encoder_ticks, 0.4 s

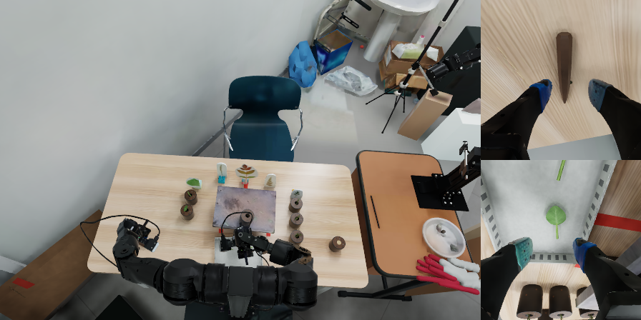R joints 32 12 -75 81 21 34 -79, 212 -19 61, 9 -7 -99, 98 20 7, 43. L joints -36 -60 71 40 54 -29 -40, 211 425 46, 1 3 -100, -92 39 0, 41. Camera -124 15 1309, 52 0 -85, 4 -100 2
2417,2187,1196,2972,2288,2437,1147,43,1644,1364,2859,2498,2665,1719,1588,41

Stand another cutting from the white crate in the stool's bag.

2435,2170,1176,2952,2301,2430,1141,42,1644,1313,2848,2573,2649,1690,1595,42
